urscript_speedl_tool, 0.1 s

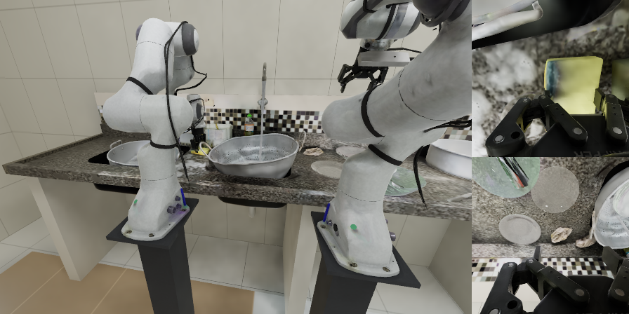R 460 55 813, 8 89 45, -98 -1 18, 88. L -228 432 1190, 2 100 5, 37 -6 93, 61. Camera 628, 0 37 93, 100 0 0

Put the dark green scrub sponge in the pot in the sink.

speedl(in_tool([0.000, 0.000, 0.000, 0.00, 0.00, 0.00]), a=5) # right
rq_move(0) # right
speedl(in_tool([0.014, -0.006, -0.024, -0.04, -0.02, 0.00]), a=5) # left
rq_move(195) # left
